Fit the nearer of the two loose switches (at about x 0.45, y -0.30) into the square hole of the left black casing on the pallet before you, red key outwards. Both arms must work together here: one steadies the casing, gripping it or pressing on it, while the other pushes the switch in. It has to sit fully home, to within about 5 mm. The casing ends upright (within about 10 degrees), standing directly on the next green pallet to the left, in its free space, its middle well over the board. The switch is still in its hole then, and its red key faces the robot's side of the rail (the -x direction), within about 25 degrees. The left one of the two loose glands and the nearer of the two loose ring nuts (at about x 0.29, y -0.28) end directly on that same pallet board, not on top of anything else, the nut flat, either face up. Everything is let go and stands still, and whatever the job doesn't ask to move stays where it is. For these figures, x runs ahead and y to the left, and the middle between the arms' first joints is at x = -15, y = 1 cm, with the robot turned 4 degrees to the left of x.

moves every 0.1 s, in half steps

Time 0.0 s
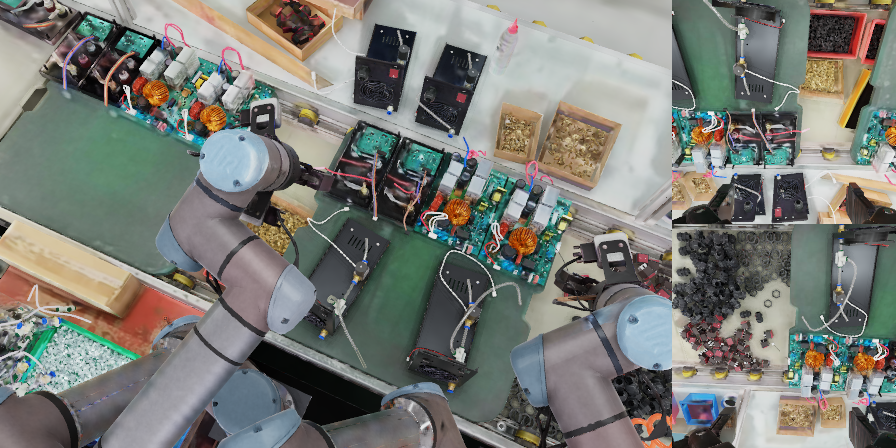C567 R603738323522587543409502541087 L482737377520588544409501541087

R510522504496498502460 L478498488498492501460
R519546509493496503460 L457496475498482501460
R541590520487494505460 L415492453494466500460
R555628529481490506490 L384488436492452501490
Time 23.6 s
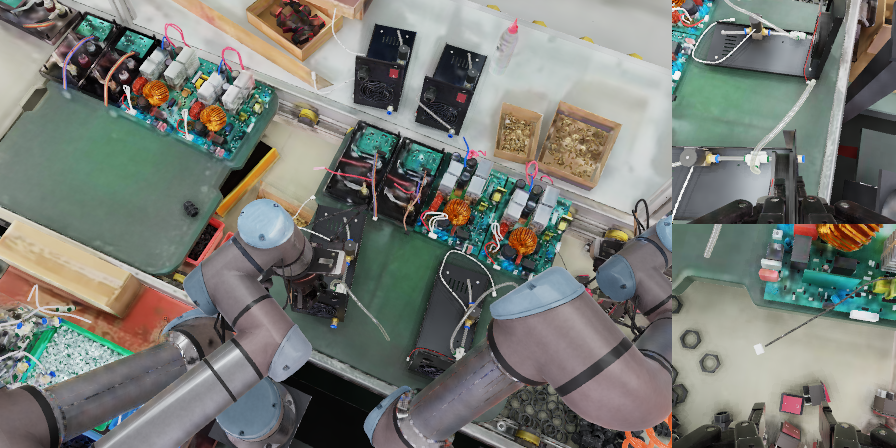C567 R647842359492600503528500596046 L491792339525597496480501402009

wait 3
R509512496505504513500
R519524494512508528500
R534546488518514549500
R548562484525520565500
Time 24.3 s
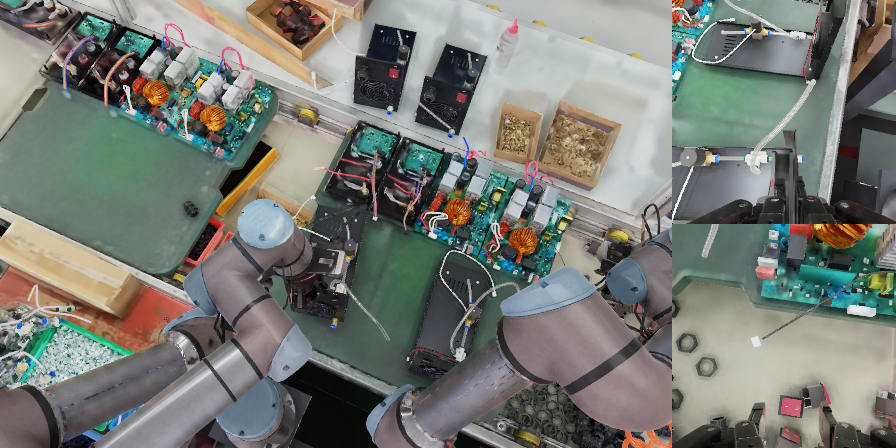C567 R649844358485599505530499595046 L491792339525597496480501402009

R550572484528522573500
R550578486530524576500
R531572491523518560500
R513566499516514543500
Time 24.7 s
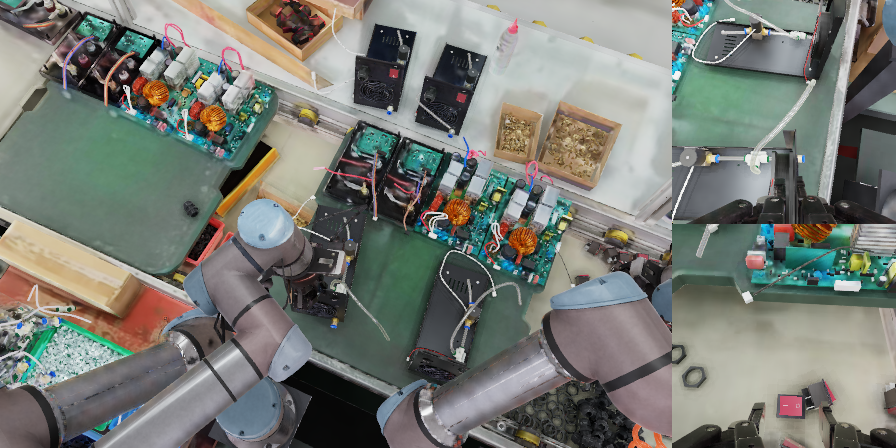C567 R654853357458589518538499592046 L491792339525597496480501402009

R503548501511508526500
R499532503505504513500
R498518501502502506500
R498510501
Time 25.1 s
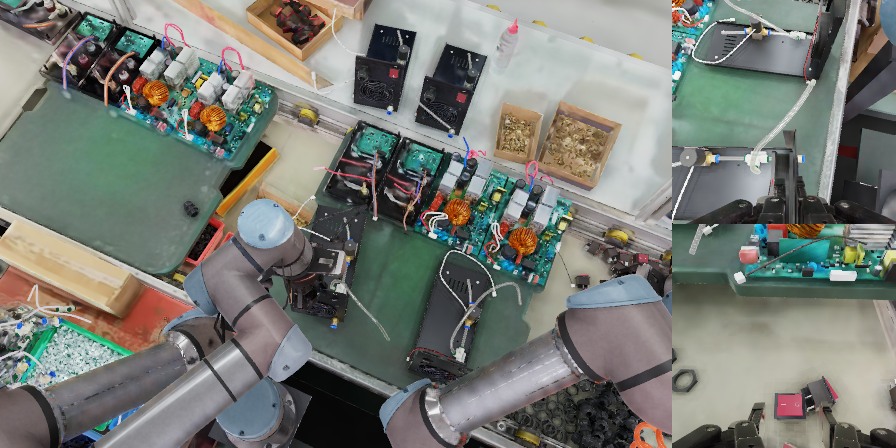C567 R655858357450583523541500591046 L491792339525597496480501402009

R500504500
hold
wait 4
R492516501
R486532504501498502500
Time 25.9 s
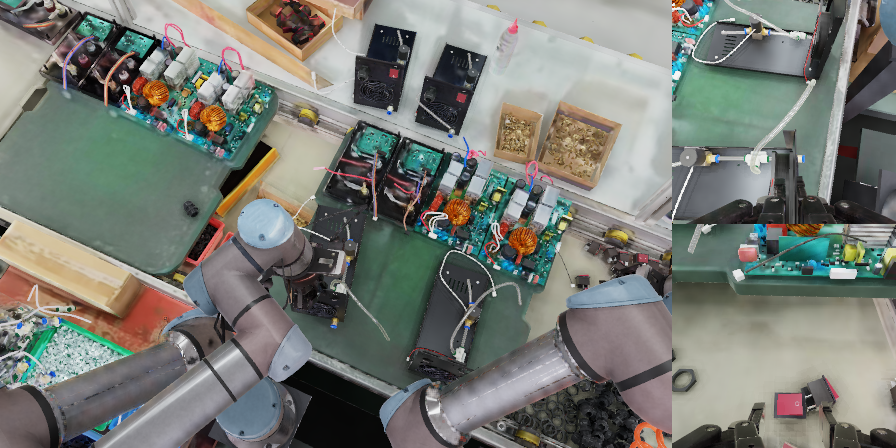C567 R655859357450583523542500591046 L491792339525597496480501402009

R479542507
R473546509
R476538510
R480530508
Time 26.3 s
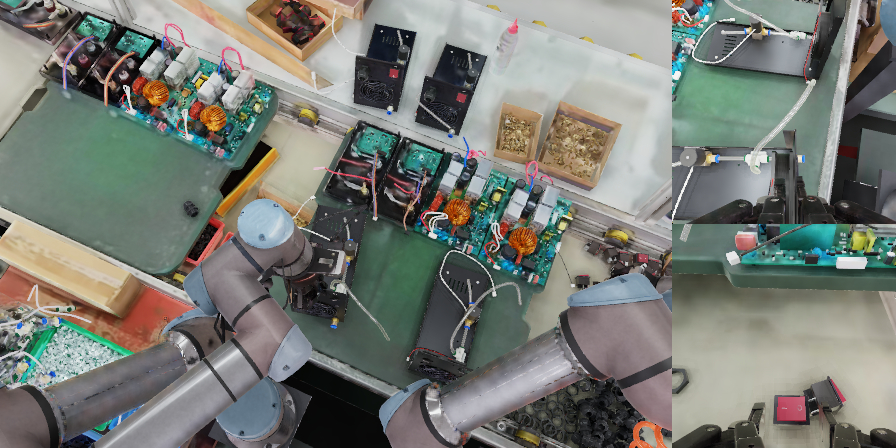C567 R652864358449583523541500591046 L491792339525597496480501402009

R487520505498500501490
R491512504498500501490
R494506500498500501460
R496502500500500500460
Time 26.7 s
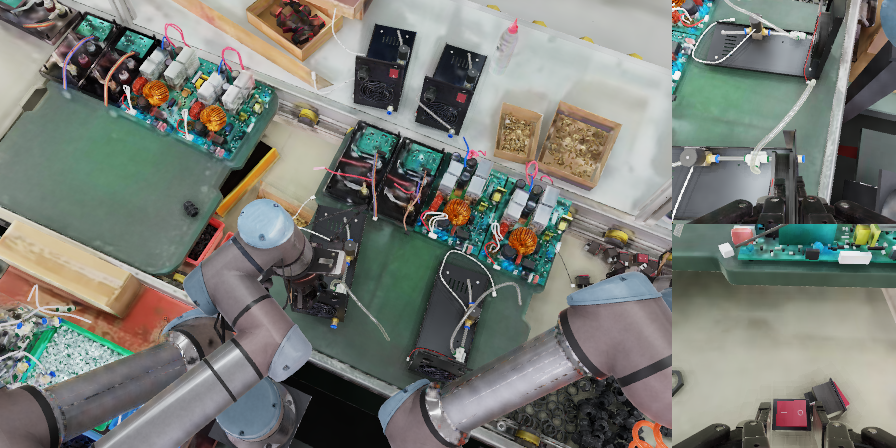C567 R651866358449583523541500591036 L491792339525597496480501402009

R496500500500500500463
R496500500500500500464
R496500500500500500469
R497496499500500500469
R497496499500500500469
R497496499
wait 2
R493478494498498496490
R487456490497498493490
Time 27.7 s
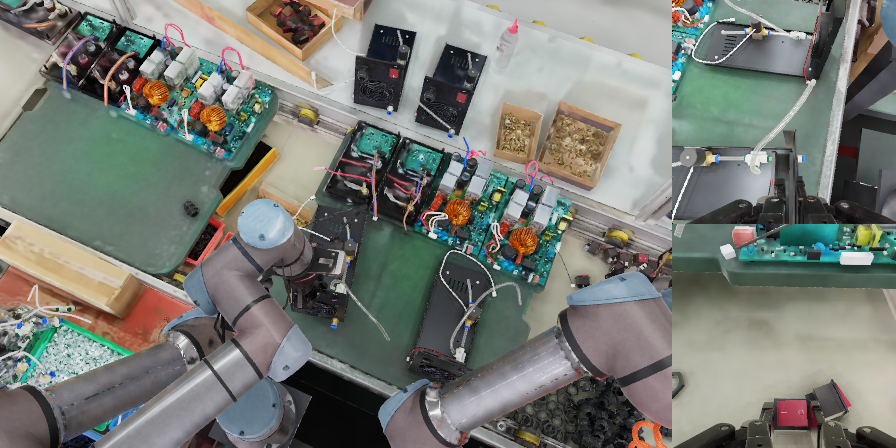C567 R651866358449583523541500591031 L491792339525597496480501402009

R480458484491490469490
R476466480487484449490
R472480475481478428490
R471490471477474414490
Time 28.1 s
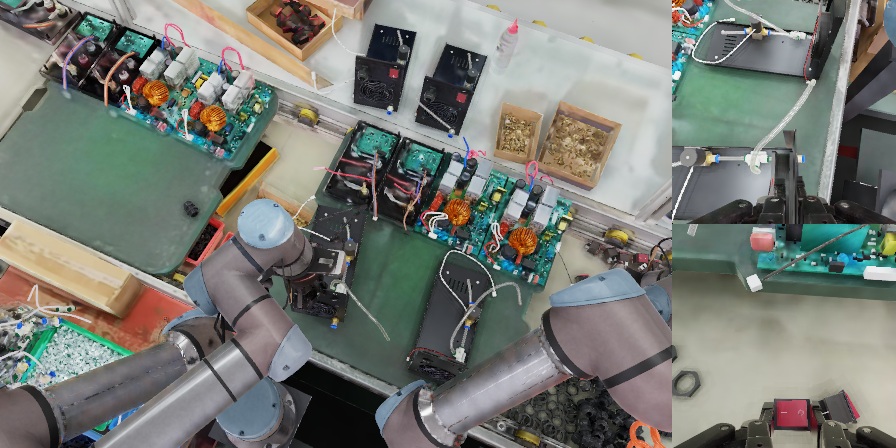C567 R648862356463592516536498593031 L491792339525597496480501402009

R470494469476472406490
R472496468474470402490
R472496468474470402490
R472494470474470402490
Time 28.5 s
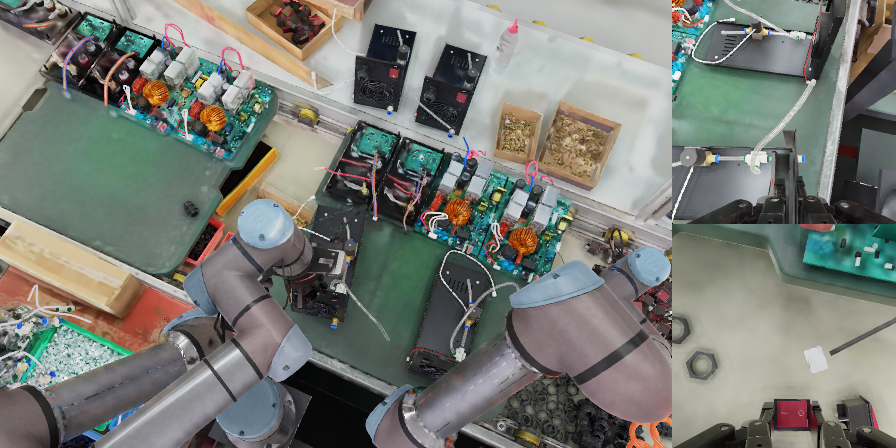C567 R645863352495600505524497597031 L491792339525597496480501402009

R477500475478474416490
R480504478482480430490
R485512485489486453490
R489522489492492471490
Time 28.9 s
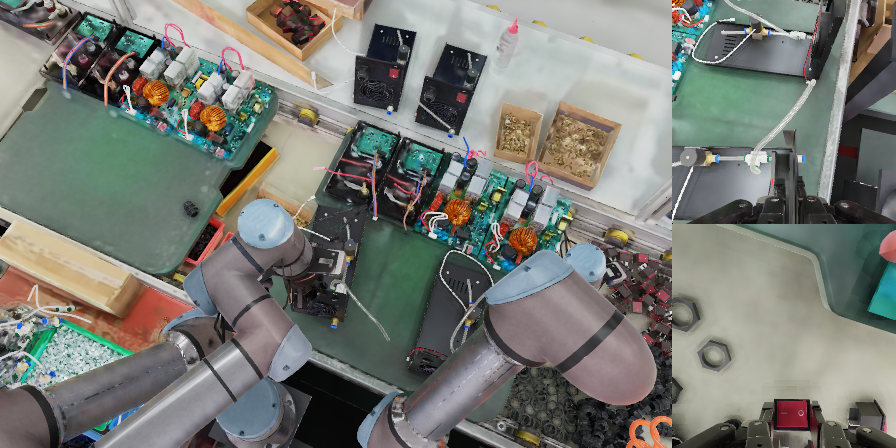C567 R642863349530595497513499599031 L491792339525597496480501402009

R493520494496494484514
R497514497499498492513
R497508499498498496513
R497504499499500498513
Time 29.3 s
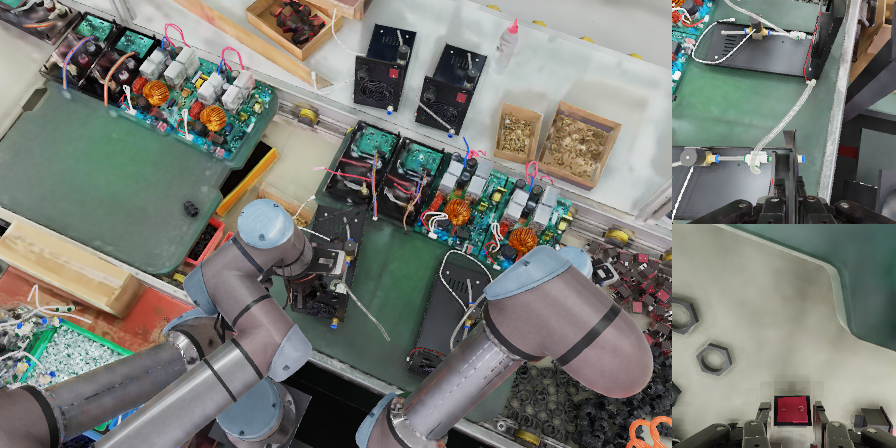C567 R642865349535594496511500599040 L491792339525597496480501402009

R494498500502500516506
R489494500503500533500
R482486503506500556500
R478474505508500572500
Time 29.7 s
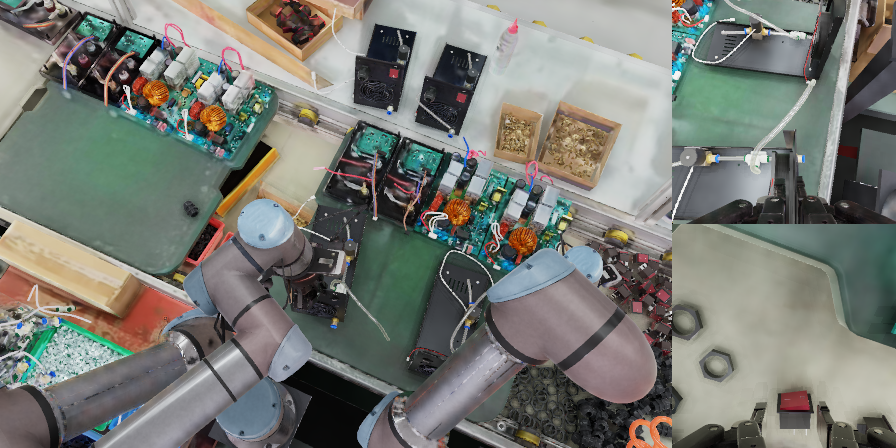C567 R640866349524597497511500599043 L491792339525597496480501402009

R476472504508500572500
R474470504509500568500
R480474504507500547500
R486480504506500530500
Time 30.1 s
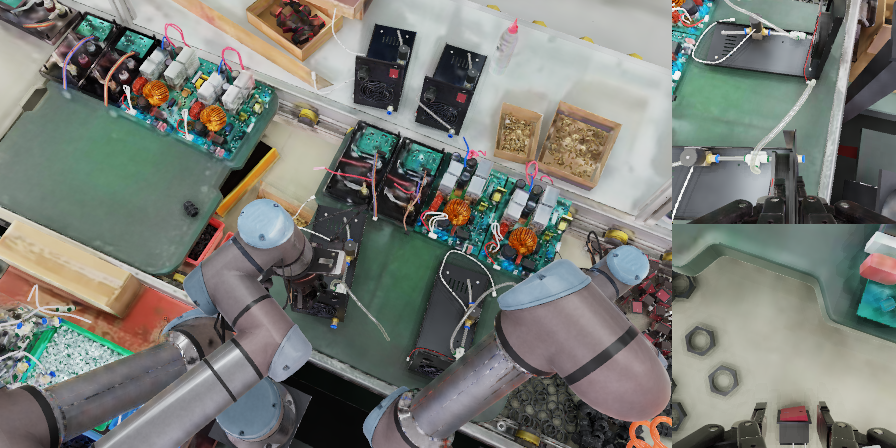C567 R637863349496600500511501599043 L491792339525597496480501402009

R493486503502500516500
R498490501501500508500
R501492502
R501494502
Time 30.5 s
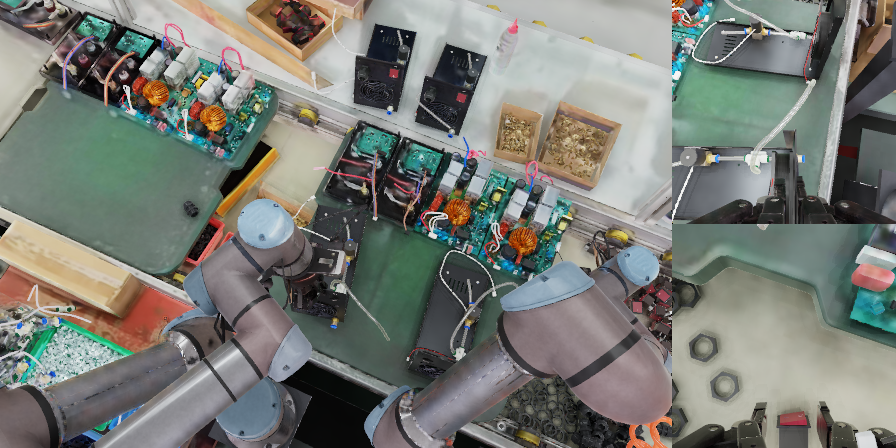C567 R637862349491600500511501599043 L491792339525597496480501402009

R503494501
R503496501
hold
hold
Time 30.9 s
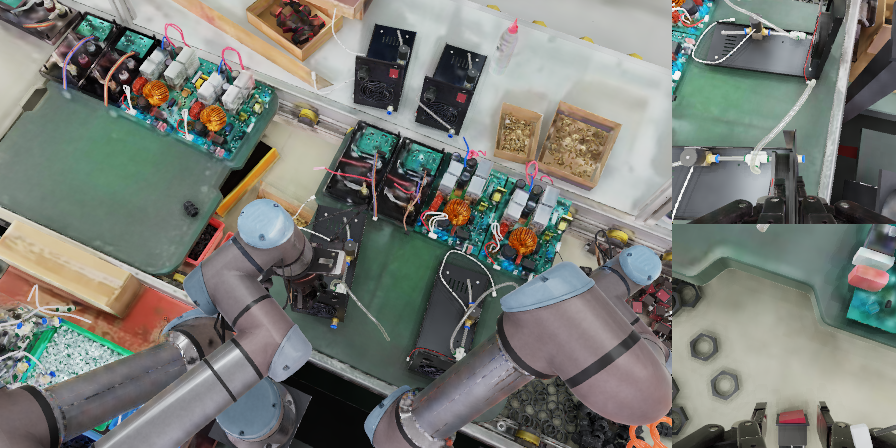C567 R637862350491600501511500599043 L491792339525597496480501402009

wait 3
R504518500502498499500
R509534501502496499500
R504550500
R502560499
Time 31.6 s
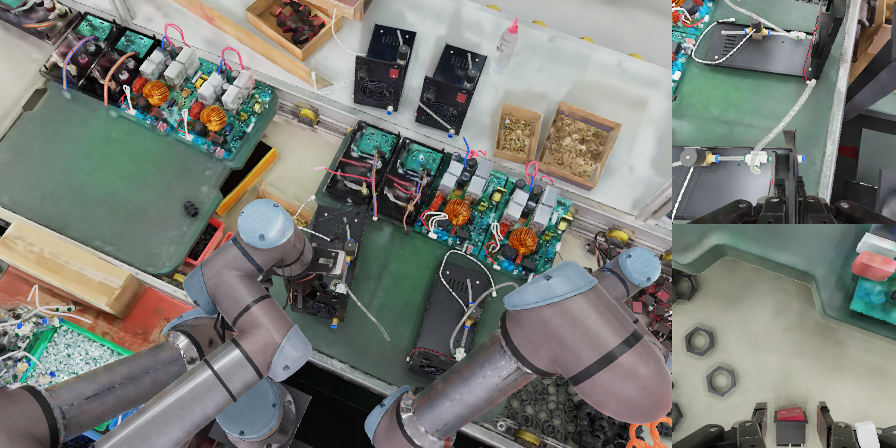C567 R638864350492600501510499600043 L491792339525597496480501402009

R497552499
R495542498
R495530498498500501493
R495520498498500501493
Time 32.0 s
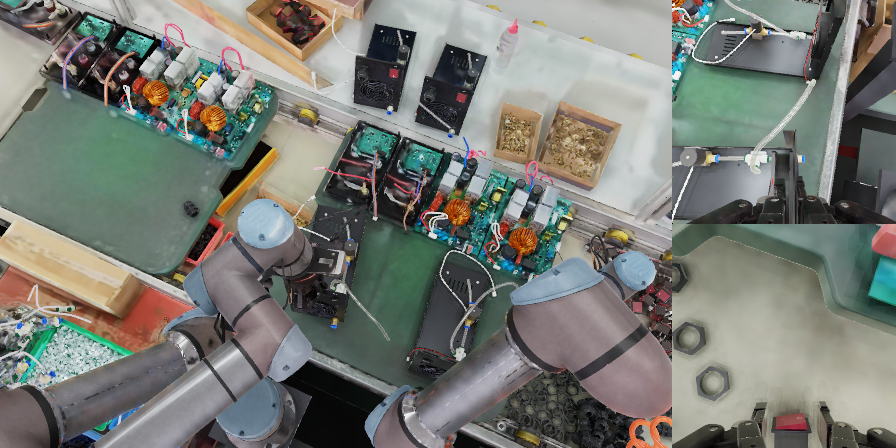C567 R638869350492600501509499600043 L491792339525597496480501402009

R497512499498500501460
R497506499498500501460
R497504499500500500464
R497502499500500500465
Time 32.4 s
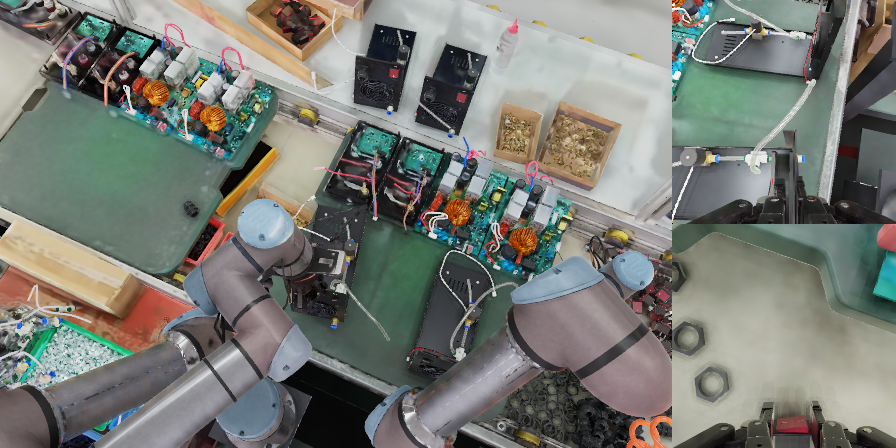C567 R638870350492600501509500600031 L491792339525597496480501402009

R497502499500500500468
R497502499500500500468
R497502499501500502468
hold
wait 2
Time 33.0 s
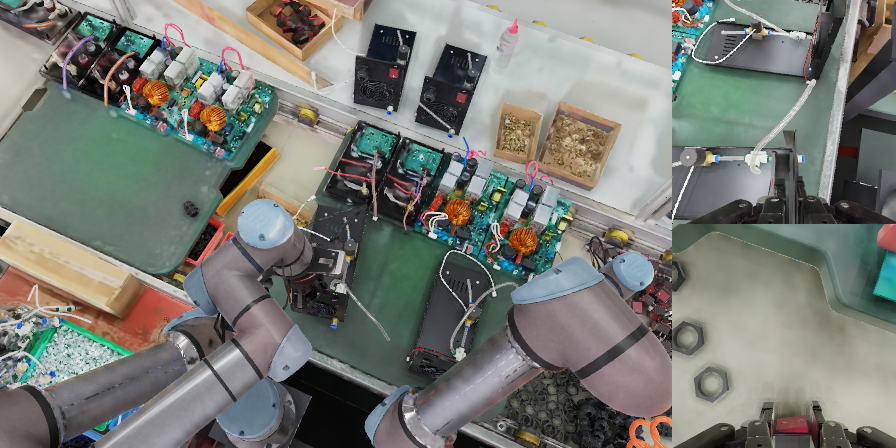C567 R638870350492600501509499600031 L491792339525597496480501402009

hold
hold
R499474498 L507498506500488500490
R501448497 L513496510500476500490
R499404498502494504490 L521494515502460499490
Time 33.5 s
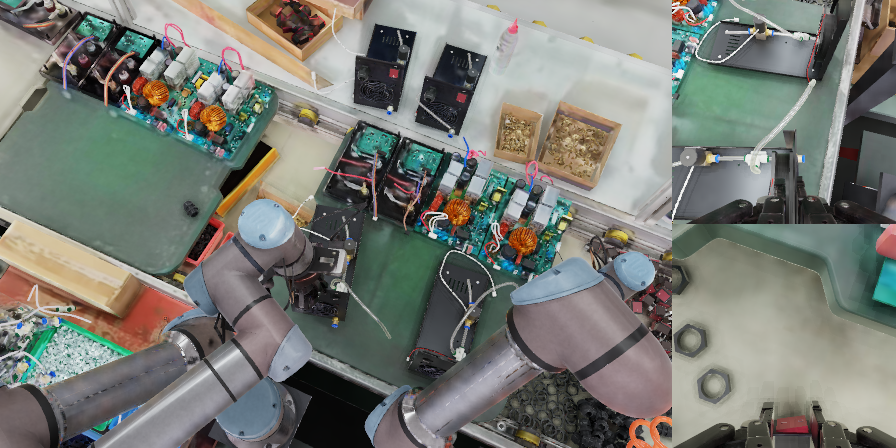C567 R637869349491600501509500600031 L492792339525597497482501402009

R500366500507490506490 L529492518502450499490
R489330500517480515490 L532492519502442499490
R477304501525470524490 L534492520502438499490
R457282501539458536490 L534492520502436499490
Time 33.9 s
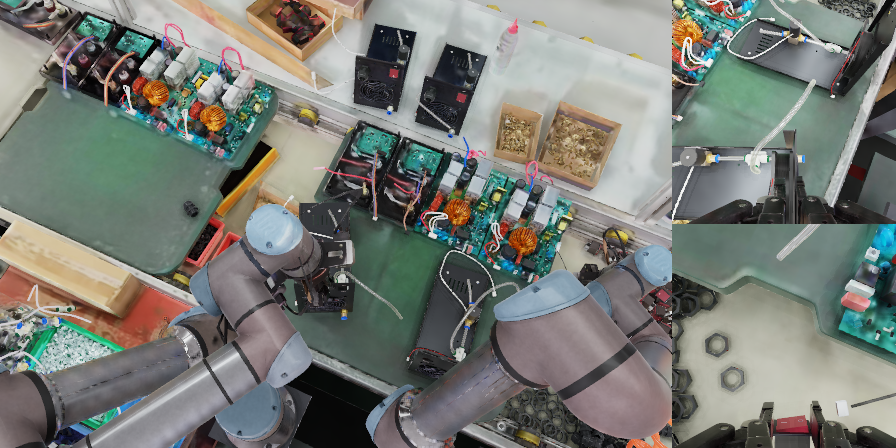C567 R637853349487599504504496600031 L495791341525597503503502400009

R444268500547448545490 L534492520504434500490
R416266502556436552490 L529494518504442500490
R395268503563430558490 L526494515503452501490
R362286506570424564490 L517496510502466499490
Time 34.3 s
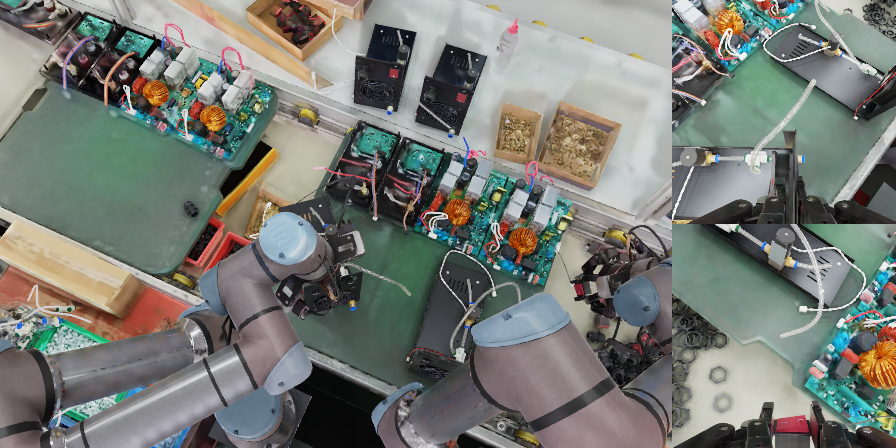C567 R627824350461590519481472594031 L499790344523597511530504405009

R334304508574420569490 L511498506502480499490
R306336514577418570490 L506498504500488500490
R287362515578416572490 L503498503
R273384517578416572490
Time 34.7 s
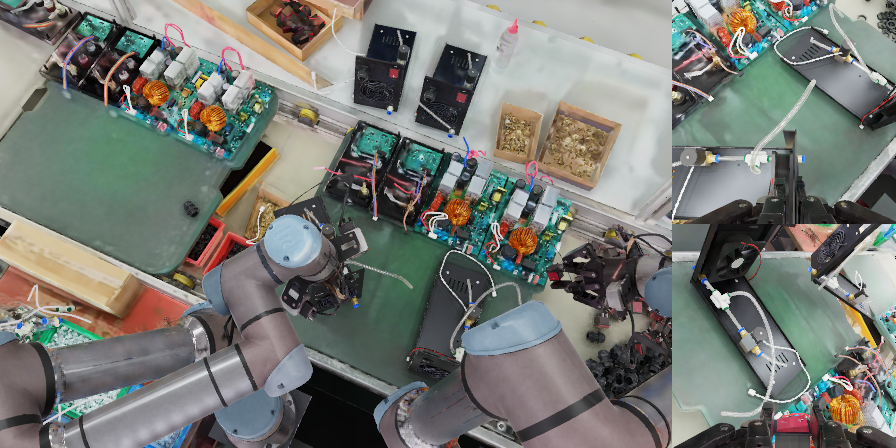C567 R608805350434571524466443574031 L500790344523597513536504407009

R265400518576416572490
R262410517574418573490
R260416516574418573490
R260418516574418573490
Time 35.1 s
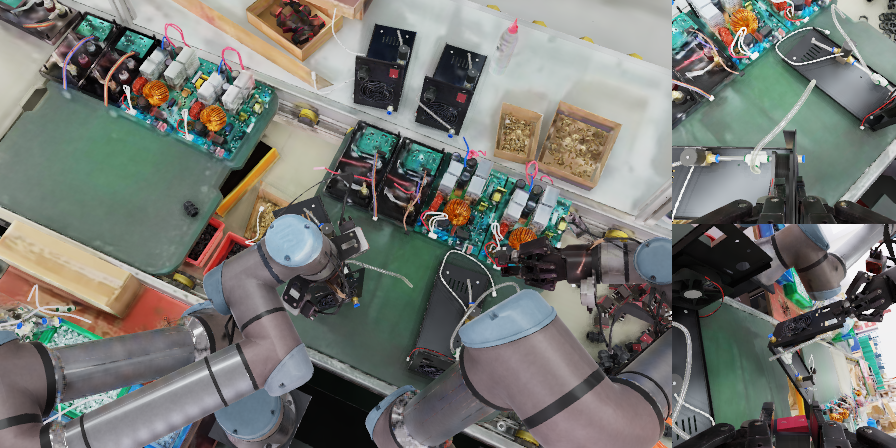C567 R576793353408537510469411534031 L500789344522597513537504407009

R261420513574418573490
R267430508568424569490
R274438503563430563490
R288462491546446548490
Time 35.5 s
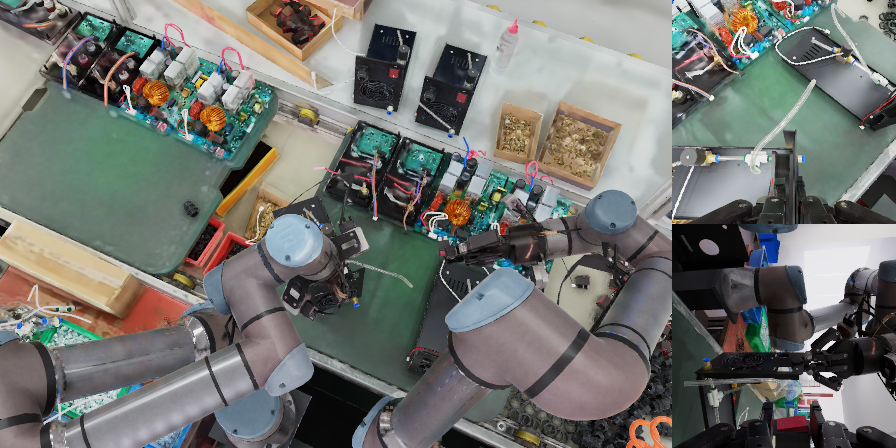C567 R548784354402510485490400499031 L500789344522597513537504407009

R301484481534462534490
R331500473520478522490
R353510470510488513490
R384510470505494507490
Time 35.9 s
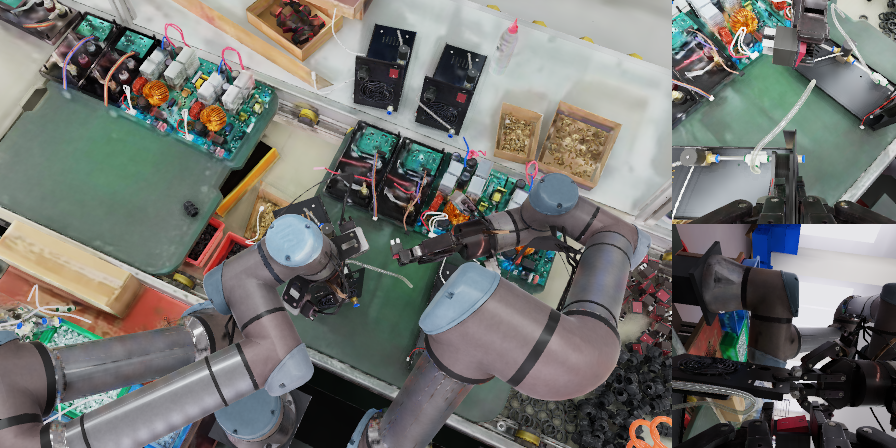C567 R527784352404500473503401489031 L500789344522597513537504407009

R405506475
R436504481
R460500488
R478498494
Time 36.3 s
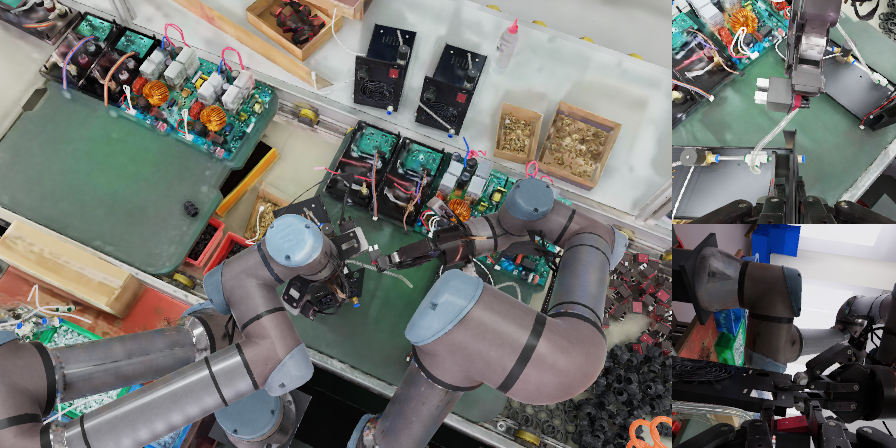C567 R518784349404500472504401488031 L500789344522597513537504407009

R490498498
R495498498
hold
hold
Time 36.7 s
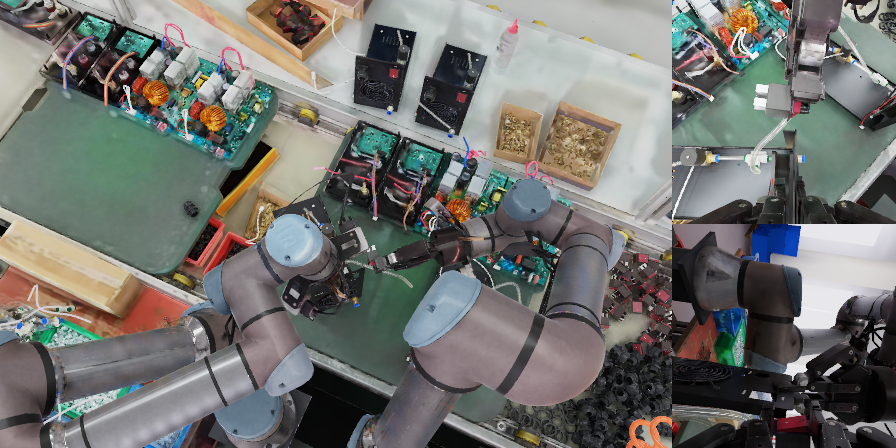C567 R517784349404500472504401488031 L500789344522597513537504407009

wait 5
R508504482
R514510462497502499490
R515516437
R513522421497504499490
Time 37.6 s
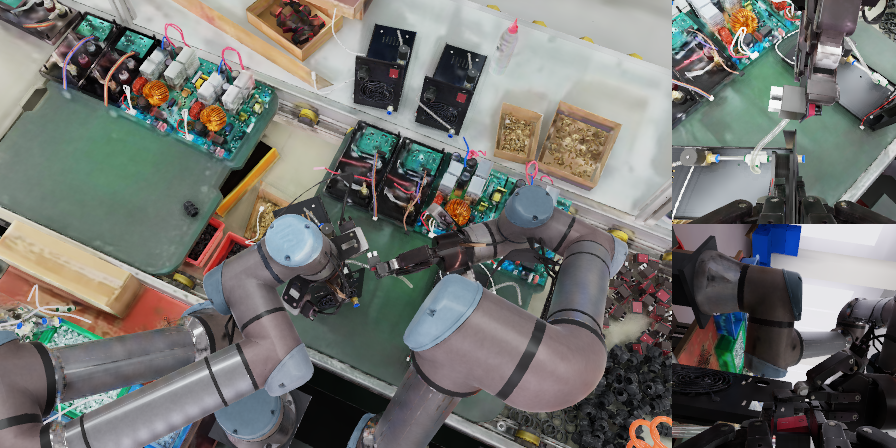C567 R518785345404500473503401488031 L500789344522597513537504407009

R493526421
R476530426
R459530443
R453528459
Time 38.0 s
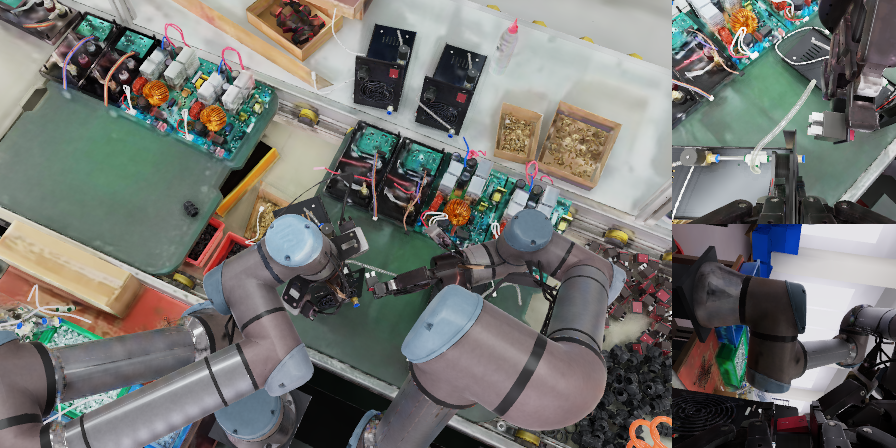C567 R516788336403500474503401488031 L500789344522597513537504407009

R458522476
R467516488
R477510497
R484508502
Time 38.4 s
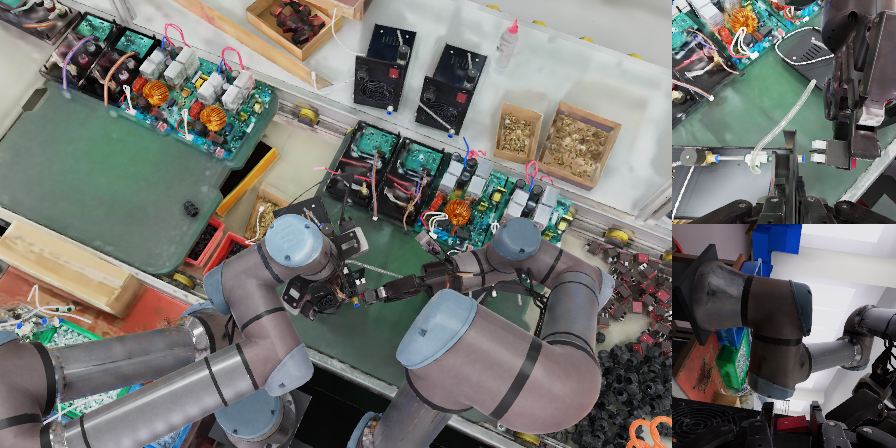C567 R512790334403500474503401488031 L500789344522597513537504407009

R487506505
R490506508
R490506508
R493506509
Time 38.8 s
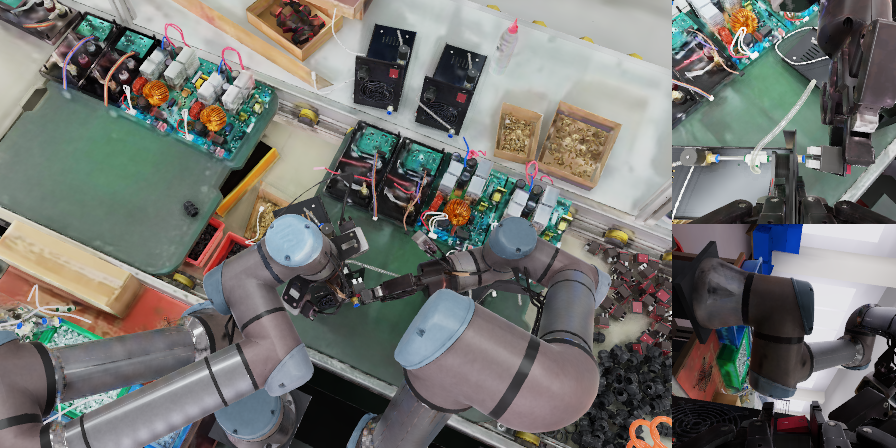C567 R510791335403500474503401488031 L500789344522597513537504407009

R494506507
R496504506
R497504503
hold
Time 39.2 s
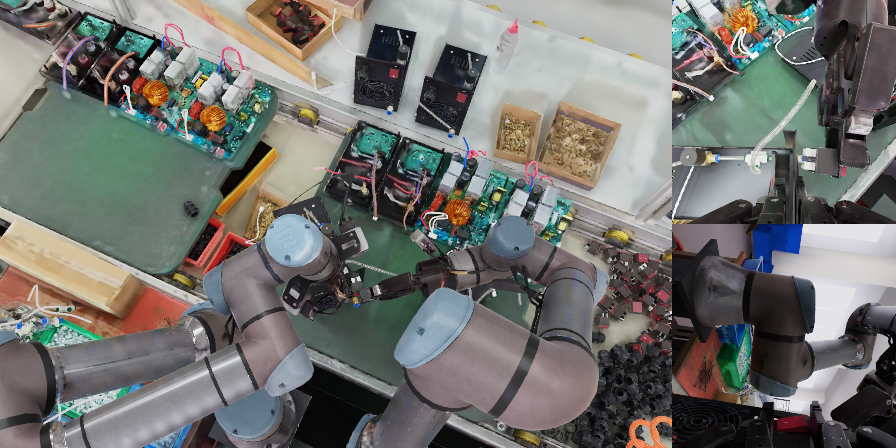C567 R509791335403500474503401488031 L500789344522597513537504407009

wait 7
R503500503
R506500504
R504502505
R500502506
R499502507
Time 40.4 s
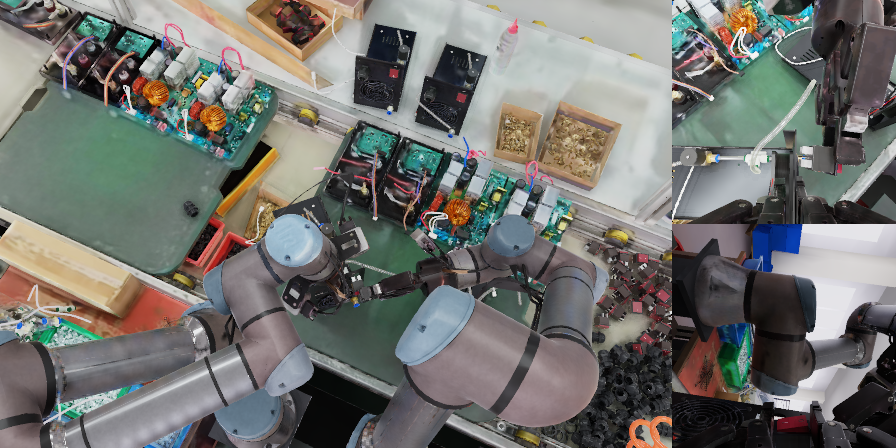C567 R510792336403500474503401488031 L500789344522597513537504407009

R496504506
R494504507
R494504507
R495502509
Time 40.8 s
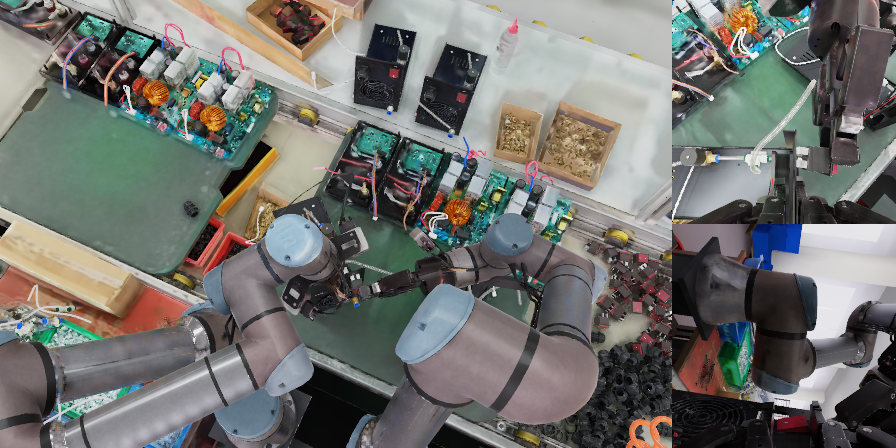C567 R509792337403500474503401488031 L500789344522597513537504407009

R496500510
R497500508
R499498507
R500498504
